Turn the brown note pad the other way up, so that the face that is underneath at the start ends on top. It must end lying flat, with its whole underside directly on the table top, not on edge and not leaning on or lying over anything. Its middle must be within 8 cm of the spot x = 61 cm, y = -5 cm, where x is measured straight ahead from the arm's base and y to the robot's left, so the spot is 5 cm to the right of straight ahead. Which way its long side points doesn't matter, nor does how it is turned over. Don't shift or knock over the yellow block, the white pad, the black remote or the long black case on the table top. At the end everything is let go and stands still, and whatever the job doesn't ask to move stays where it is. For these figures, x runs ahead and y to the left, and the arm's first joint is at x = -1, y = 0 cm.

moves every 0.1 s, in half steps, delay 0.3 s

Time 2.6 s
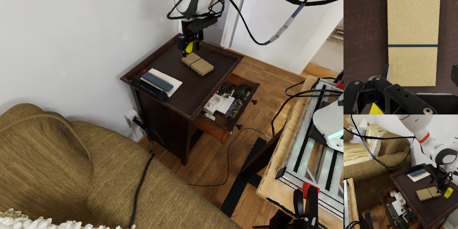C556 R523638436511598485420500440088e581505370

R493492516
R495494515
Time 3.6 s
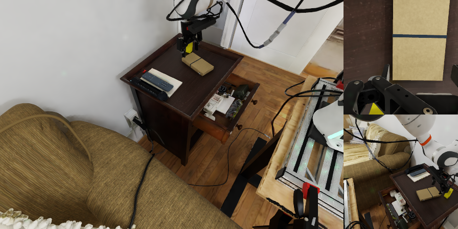C556 R522640439510599486421500439088e581508371

hold
hold
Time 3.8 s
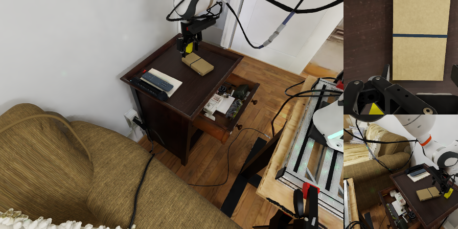C556 R522640439510599486421500439088e581509371

hold
hold
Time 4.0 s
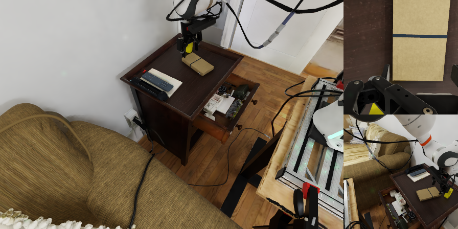C556 R522640439510598486421500439088e581509371

R500504500
R498508499
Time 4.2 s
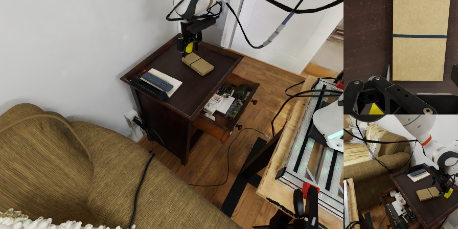C556 R522640439510598486421500439088e581509371

R499514497
R501520498
R498522499
R497518501
R497518503
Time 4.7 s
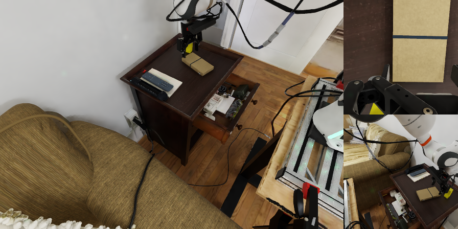C556 R522640439511598486421500439088e580509371

R497520503
R497522503
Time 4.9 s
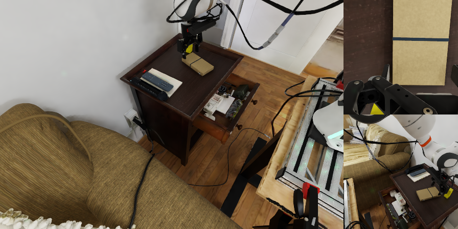C556 R523642438511598485421500439088e580510372

R495524502
R494520504
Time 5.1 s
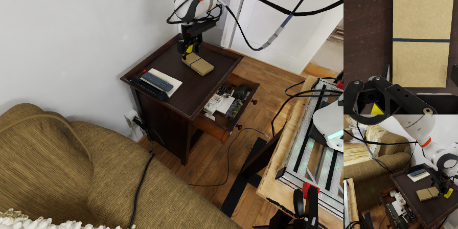C556 R523643438511598485421500439088e580510372

R493520506
R493522506
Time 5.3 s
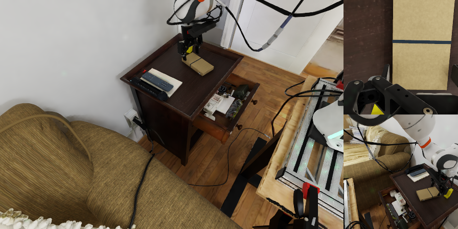C556 R523644438512598484421500439088e580511372

R493522506
R492520508
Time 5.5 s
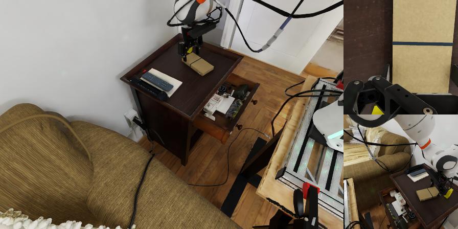C556 R523645437512598484421500439088e580512372

R490514507
R490510509
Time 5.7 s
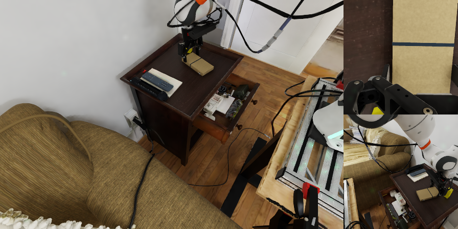C556 R524646437512598484421500439088e580512372

R490506509
R490506509
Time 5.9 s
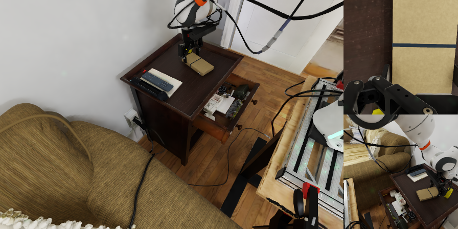C556 R524647437512598484421500439088e580513372

R490506507
R493506506504500502460
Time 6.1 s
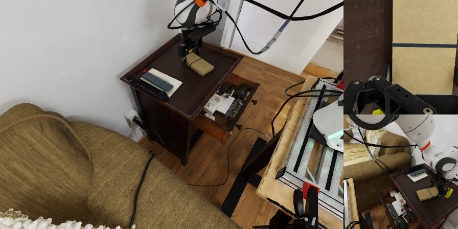C556 R524647437512598484421500439088e580513372

R497504503502500501460
R497502501502500501460
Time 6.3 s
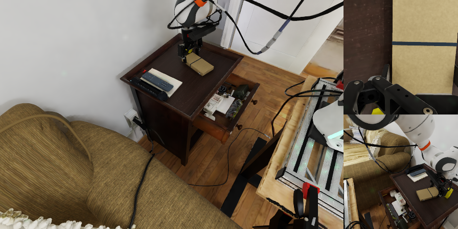C556 R523647438512598485421500439088e580513372

R498502499502500501460
R498502499502500501460
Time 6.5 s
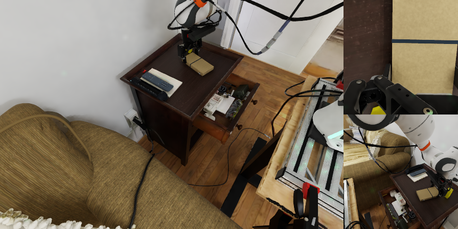C556 R523648438511598485421500439082e579514372

R498502499500500500460
hold
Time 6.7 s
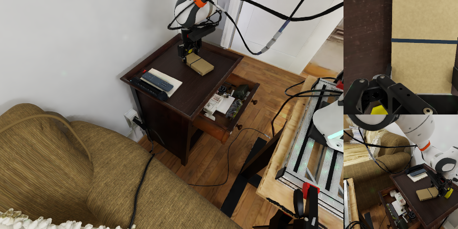C556 R523648438511598486421500439080e579514372

R499478497506502501490
R496454498513506501490
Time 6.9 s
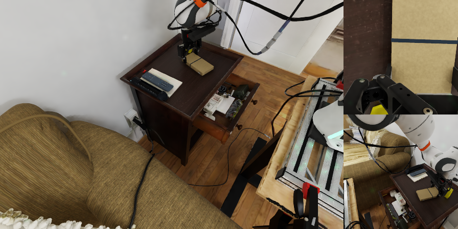C556 R523648438511598486421500439080e579514372

R498420495525512502490
R507390488536518503490
R518372479542524503490
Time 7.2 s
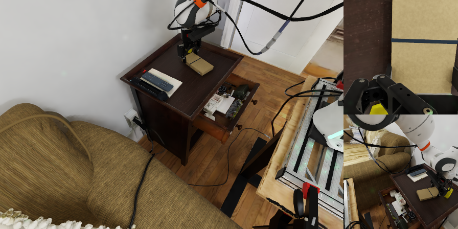C556 R521647439509599488421500439080e579513372

R528364471545526502490
R539376467546528505490
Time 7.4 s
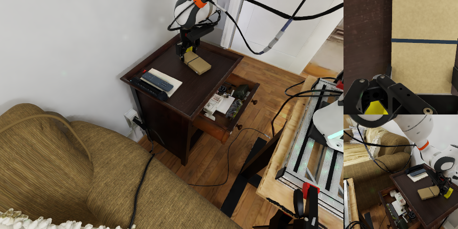C556 R519645441507600494420502440080e579511370

R545394467546530505490
R552410470545530507490
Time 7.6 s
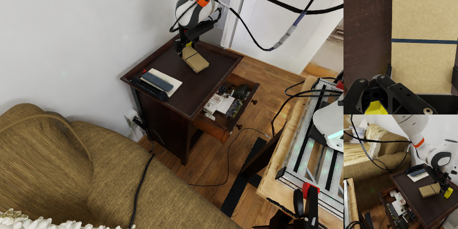C556 R517638442505600506417508444080e577504365

R553420473546530509490
R555426480546530509490
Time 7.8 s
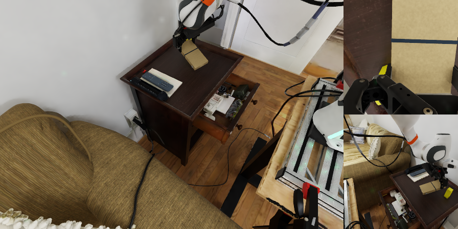C556 R517630442505598519414514450080e576497358

R555430485546532509490
R556434492545532511490
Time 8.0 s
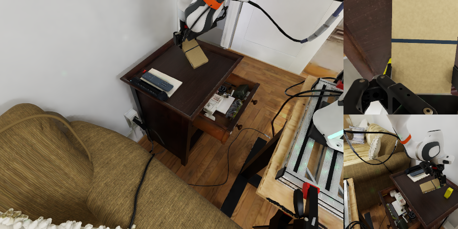C556 R518623441504594535411519459080e573492348

R555440500547530512490
R556450511550530511490
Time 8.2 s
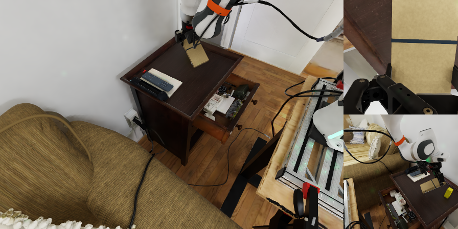C556 R520620441504590544409521465080e571490341

R557456520552530510490
R556462527555530509490
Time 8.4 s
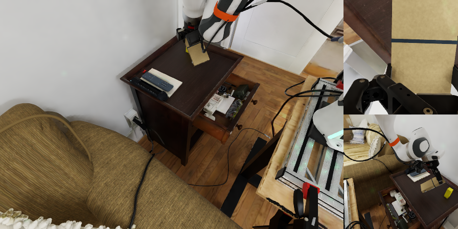C556 R522615440505584553406522474080e567490331

R555462533557530510490
R556464537559528510490
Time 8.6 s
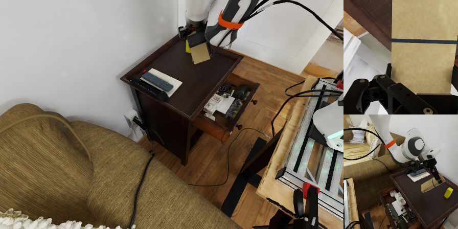C556 R525612440507578562404522482080e563494322

R557462540561528511490
R556462542562528512490
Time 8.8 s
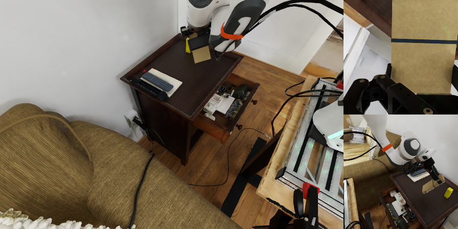C556 R528610441510570571403522491080e558501312

R556462542563528510490
R552466540563528510490
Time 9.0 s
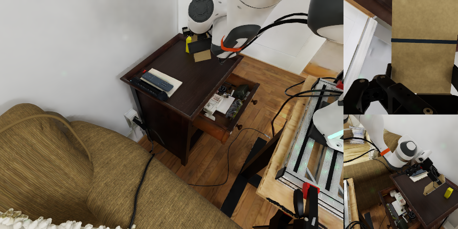C556 R531609442513561578402521500080e555511303

R551470538566530509490
R540482533563528510490
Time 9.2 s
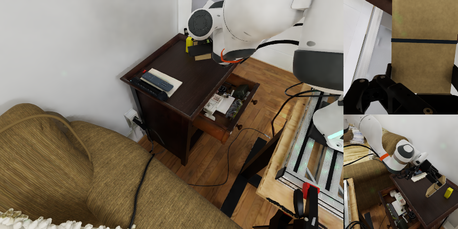C556 R533608444516551584402518508080e553522296

R532492532561526509490e532666477
R526508526551522507490e522616501
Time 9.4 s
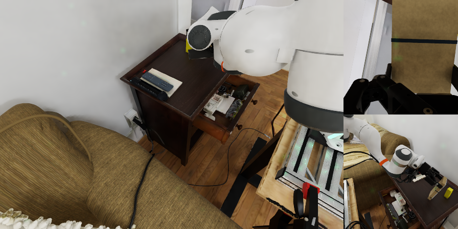C556 R537608445520540589402514516080e553535291

R523522523542520508490
R518522514528514506490
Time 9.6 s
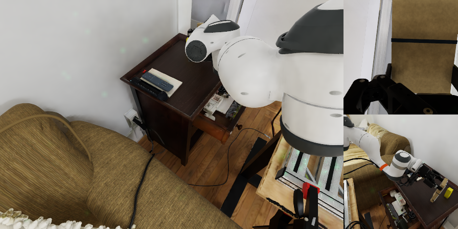C556 R539608446525529593403510523080e554547287

R514518508517512505490
R512510499511512505490e488478519
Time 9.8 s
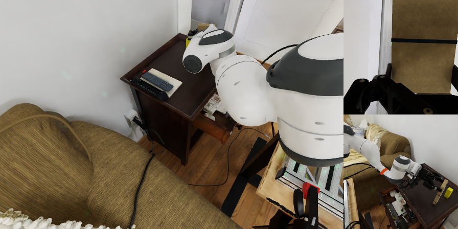C556 R540612448528516595404505528080e557558286

R510508491507512503490e485464513
R507514475505512504490
